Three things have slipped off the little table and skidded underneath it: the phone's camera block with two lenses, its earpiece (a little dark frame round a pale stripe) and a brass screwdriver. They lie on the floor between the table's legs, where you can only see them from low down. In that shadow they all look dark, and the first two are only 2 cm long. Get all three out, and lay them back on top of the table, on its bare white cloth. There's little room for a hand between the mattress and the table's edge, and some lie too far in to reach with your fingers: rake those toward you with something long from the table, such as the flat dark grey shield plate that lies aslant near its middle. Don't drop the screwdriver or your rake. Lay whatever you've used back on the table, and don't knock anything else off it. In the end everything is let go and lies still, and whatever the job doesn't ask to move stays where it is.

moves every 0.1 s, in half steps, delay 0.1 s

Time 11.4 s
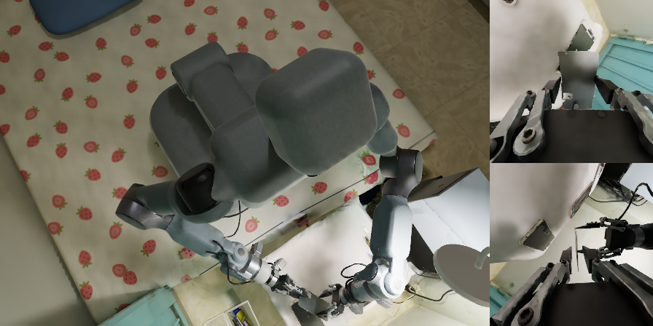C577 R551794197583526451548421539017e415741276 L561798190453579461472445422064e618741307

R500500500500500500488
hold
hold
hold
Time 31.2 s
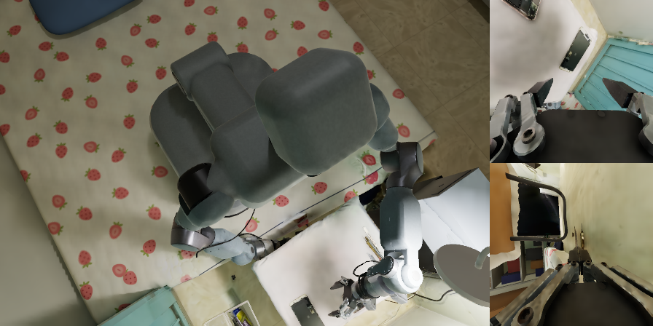C577 R563865246589541518464590476002e450759257 L568787195453579461472445422092e619742313

R503500504
hold
hold
hold
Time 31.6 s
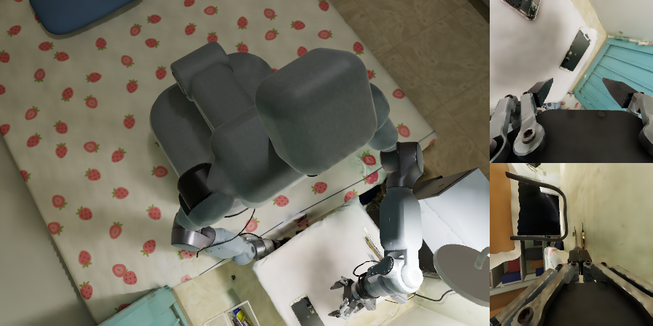C577 R563865247589541519464590476002e450759257 L568787195453579461472445422092e619742313

R499506502499498502498
R498512504497498505498
R495514502496500507498
R493512501498500508498
R477506493500500509498
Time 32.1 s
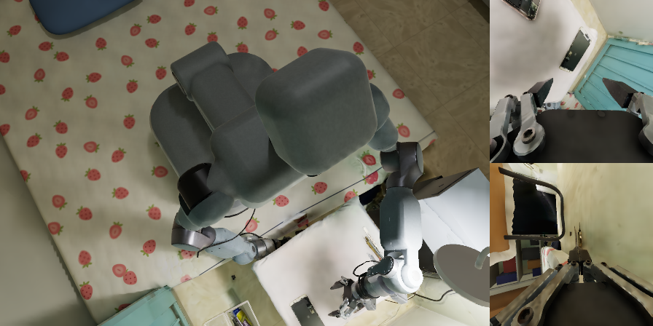C577 R563867247588544519461588474002e449759257 L568787195453579461472445422092e619742313

R466498483503502508498
R460498478506504510498
R463498479506506510498
R464496482505510512498
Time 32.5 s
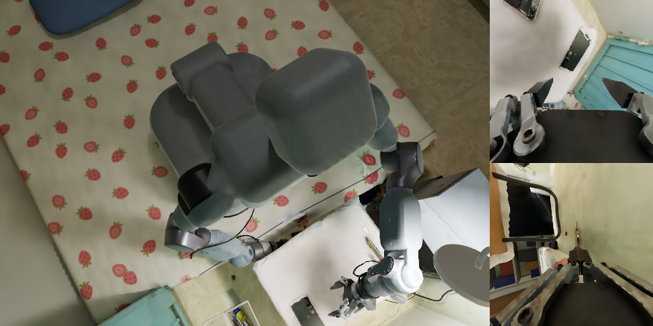C577 R556867243585550518454586478002e443757257 L568787195453579461472445422092e619742313

R462496486506512510498
R462496490504512509498
R464498491504512509498
R475496492502508505498
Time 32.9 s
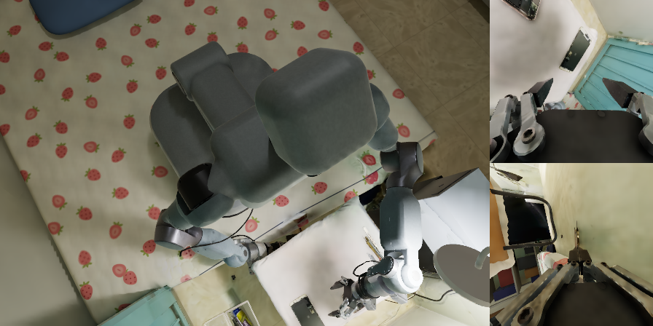C577 R551866242583553514448584485002e438755258 L568787195453579461472445422092e619742313

R500500500500500500498
R500500500500500500498
R492502498
hold
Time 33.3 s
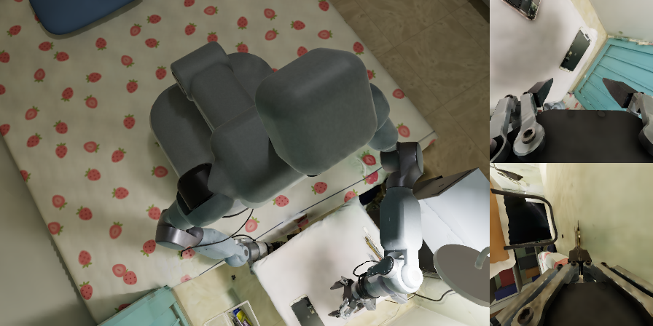C577 R552866242584553514449585486002e439756259 L568787195453579461472445422092e619742313

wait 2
R497500501502502501498
R497500501504504502498
R498500504506506501498
R500500504506506501498
